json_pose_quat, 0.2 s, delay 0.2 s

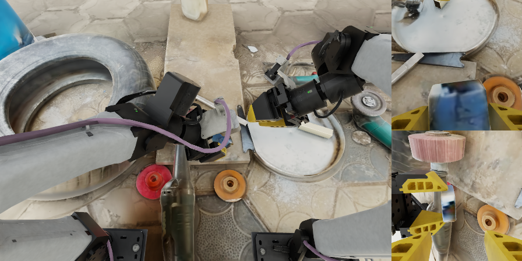R 261 -130 204, -3 72 -69, 22 -67 -71, 47. L 235 -44 154, 19 -69 -69, -97 -23 -5, 50. Camera 2 -1 625, 48 2 -88, 2 -100 -1
{"right": {"position": [0.261, -0.130, 0.204], "rotation": [0.391, -0.914, -0.110, -0.030], "gripper": 0.047}, "left": {"position": [0.235, -0.044, 0.154], "rotation": [0.225, 0.715, -0.580, 0.319], "gripper": 0.050}}

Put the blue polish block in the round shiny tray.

{"right": {"position": [0.258, -0.127, 0.207], "rotation": [0.394, -0.912, -0.108, -0.035]}, "left": {"position": [0.248, -0.069, 0.168], "rotation": [0.256, 0.651, -0.611, 0.370], "gripper": 0.045}}
